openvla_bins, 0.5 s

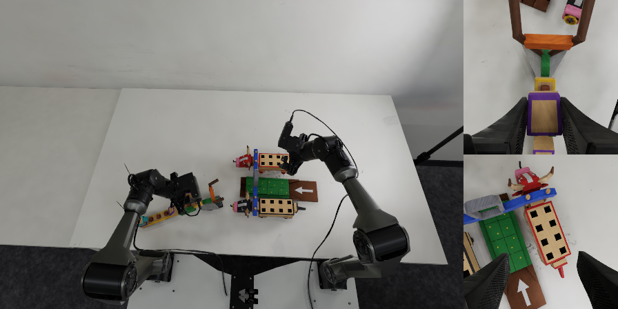R 192 8 892, -29 14 95, 38 -89 24, 70. L -147 149 892, 39 34 85, 30 83 -47, 31. Camera 996, -1 -48 -88

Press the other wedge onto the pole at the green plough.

128 128 128 128 128 128 181 131 133 136 128 128 128 0
